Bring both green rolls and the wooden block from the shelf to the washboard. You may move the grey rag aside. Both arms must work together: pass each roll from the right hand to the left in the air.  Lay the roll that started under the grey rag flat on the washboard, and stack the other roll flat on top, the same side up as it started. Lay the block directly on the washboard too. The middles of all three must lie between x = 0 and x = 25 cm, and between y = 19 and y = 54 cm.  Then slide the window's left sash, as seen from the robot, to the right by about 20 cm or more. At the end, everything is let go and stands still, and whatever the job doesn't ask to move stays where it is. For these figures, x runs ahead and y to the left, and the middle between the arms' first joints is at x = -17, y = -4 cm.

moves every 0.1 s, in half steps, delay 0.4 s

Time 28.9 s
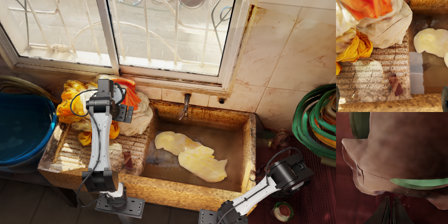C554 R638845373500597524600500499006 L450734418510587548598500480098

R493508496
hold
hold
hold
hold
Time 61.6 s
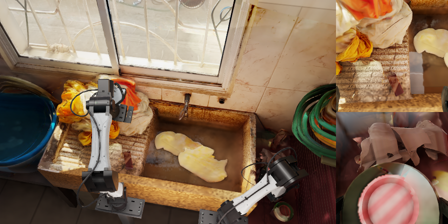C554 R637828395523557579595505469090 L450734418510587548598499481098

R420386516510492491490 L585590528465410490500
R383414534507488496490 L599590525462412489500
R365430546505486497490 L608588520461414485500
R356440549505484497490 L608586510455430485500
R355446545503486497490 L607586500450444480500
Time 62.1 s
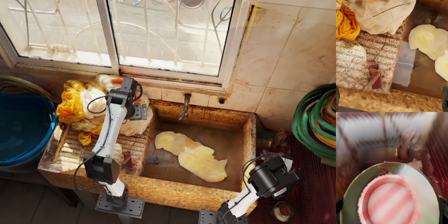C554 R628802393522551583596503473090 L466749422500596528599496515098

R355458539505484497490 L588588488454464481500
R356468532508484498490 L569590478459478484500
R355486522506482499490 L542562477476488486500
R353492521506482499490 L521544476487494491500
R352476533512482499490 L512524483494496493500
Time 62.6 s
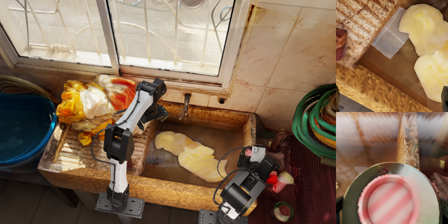C554 R593793403505551586600503493090 L485769424500600495586502552098

R351458546518482499490 L510510489
R344462545517480502490 L509498494
R337474539513478501490 L507496494
R329468543515476502490 L505496495
R324462546518474506490 L505498495
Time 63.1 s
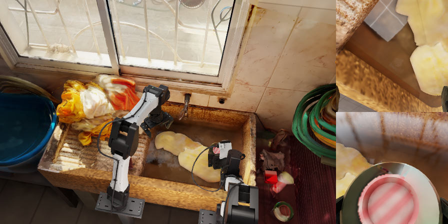C554 R555793407482549585598502520090 L490778422506599486583502556098

R327462544517474508490 L505496495
R330462537515474509490 L505496495
R371466528512482507490 L505498495
R408468521512488507490 L503498495
R454466522512498507490 L503498495
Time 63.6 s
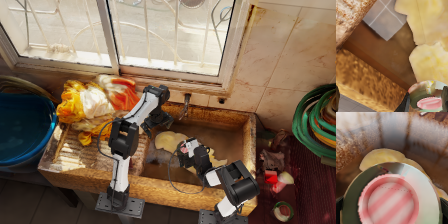C554 R519796410460548578589501545090 L490778422507599486583502556098

R475462525510502508490 L501496498
R486458526512504507490 L500494500
R486456526512504507490 L500496500
R488458526512504507490
R486458524510504508490
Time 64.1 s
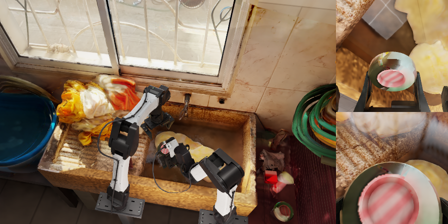C554 R499798410449548571582500558090 L490779421507599485583502556098

R488464519510502506490
R495476512505502505490
R497484505
R497486503
R499486502
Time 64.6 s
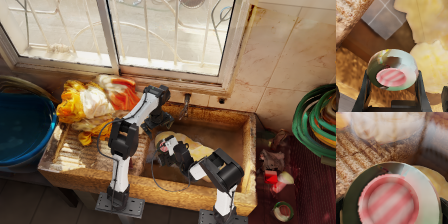C554 R497795413449545574582500557090 L490778421508599486583502556098

R498490500
R498490500
R500494500
hold
hold
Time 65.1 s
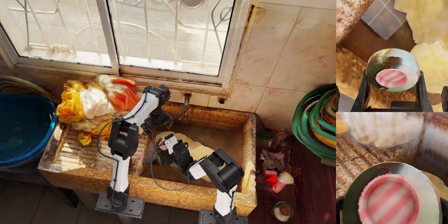C554 R497794413449544574583500556090 L490778421508599486583502556098

hold
hold
L499508496
L500518492
L503534487499500502500
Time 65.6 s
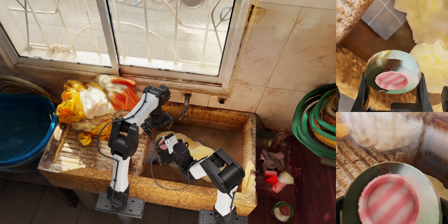C554 R497793414449543575583500556090 L490778421508599486583502556098

L507546486
L509554485
L507554486
L507544488
L508538490
L505526495
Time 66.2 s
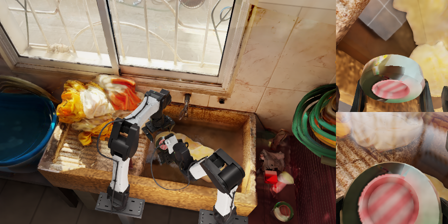C554 R497793414449543575583500556090 L492785420508599487583501555098

L503518497500498500500
L500512500
L500508498
hold
hold
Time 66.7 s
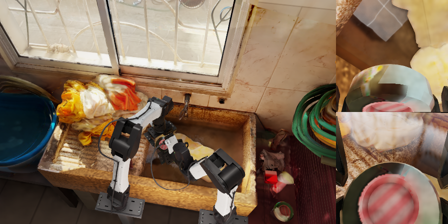C554 R497793414449543575583500556090 L494793418508599487583501556098

hold
L500502498498500500468
L500502498498500500468
L500502500498500500484
L500502500498500500484
L500502500500500500484
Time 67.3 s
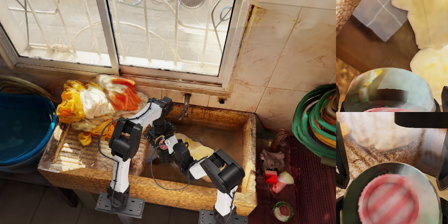C554 R497793414449543575583500556090 L493793418508599487583501556084

hold
hold
hold
hold
R500500500502500500505
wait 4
R507508488498500499514
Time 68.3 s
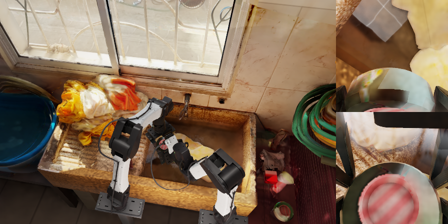C554 R497793414449543575583500556090 L494793418508599487583501556084

R517516477497500497508
R542522461495504497506 L489508513497502505490
R564540445490506494500 L478514528496504507490
R591532442488512495500 L465510540498516507490
R606518446487518497500 L454500545499528504490
R635492480485530498500 L433488538499552504490
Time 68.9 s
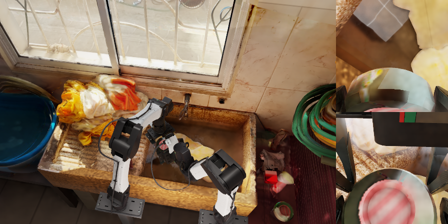C554 R498791413449541575583500556097 L493794418507599487583501556084

R650476507483538498500 L421484528499574502490
R667476518481544497500 L405478509497588505490
R671486515476544496500 L398468497495596505490
R671486517476542494500 L395468493493600506490
R671482517476542494500 L395466493493602504490
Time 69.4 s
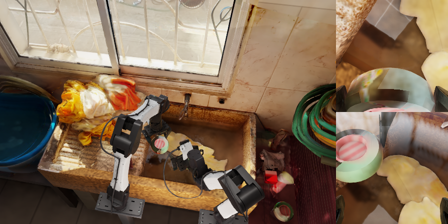C554 R522789406463547580591501541097 L485794420502598479592506539084

R658506487474534496500 L395468500493602506490
R646532459473528499500 L395472502493602506490
R625538431482518501500 L389478495489600507490
R609530419492510502500 L385480484486600510490
R601530409501506504500 L372494477485596508490
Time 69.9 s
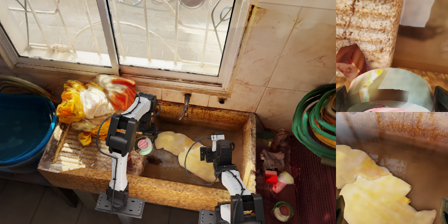C554 R562786408497562578600502503097 L468792418488596474598508483084

R594546400500504506500 L363504471485594508490
R604532406503504503500 L360520467487584505490
R617510415510506498500 L365530464486578503490
R612516412510506498500 L386554467486556501490
R609516410512506497500 L405572466484538502490
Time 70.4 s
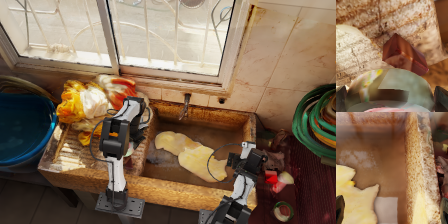C554 R595789392516565575598501478097 L448793413474594477574504433084

R585532404512504497500 L435572479490522502490
R563544399511502495500 L455566487491514504490
R540556397513502495500 L473546499497508505490
R531560393513504493500 L479528505502506508490
R521568402513506495500 L479514507504502507490
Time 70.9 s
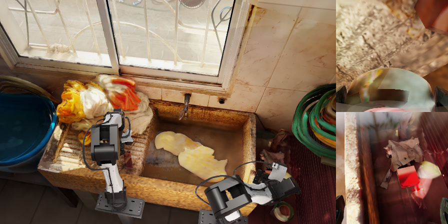C554 R623793369532562572591501459097 L428807408470594483553502415084

R518570409514506497500 L480508503502502508490
R510574440513504501500 L481506499498500507490
R506576466511502501500 L481502497498500507490
R504556491509498502500 L481502497498500507490
R502536501509498502500 L481500497496500507490
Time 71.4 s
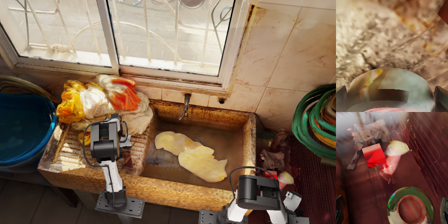C554 R632807344542558570585502447097 L427814410470595488550505414084

R500518508507496502500 L481500497496500507490
R491514515506496507500 L485500498497500505490
R484514517506496509500 L490500501
R483514515507496511500 L492500500
R483514513507498511500 L496500501
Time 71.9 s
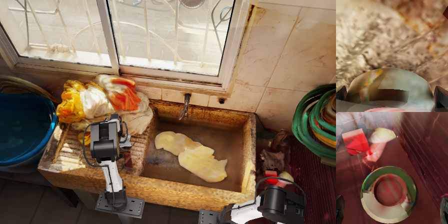C554 R637817338546557569584498446097 L426814409469594488550505414084

R483514513507498511500
R483516513507498511500
R483516513507498511500
R484512510506498509500
R487506507506498507500
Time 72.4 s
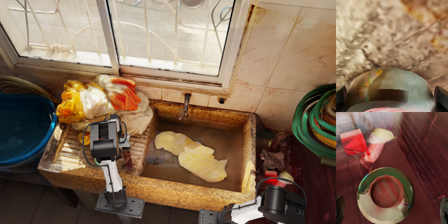C554 R637816338546556569584497446097 L425814409468594487550505413084

R493502506
R497500503
hold
hold
hold
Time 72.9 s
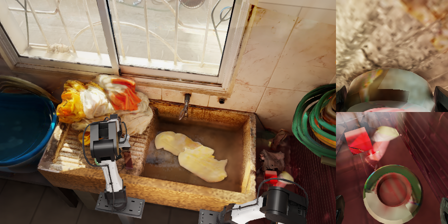C554 R635818339543557570584503447097 L425814409468594487550505413084

hold
hold
R502510500500502502500 L499500502500500502514
R500520502501502504500
R504534507501504506500 L506482517506500500513
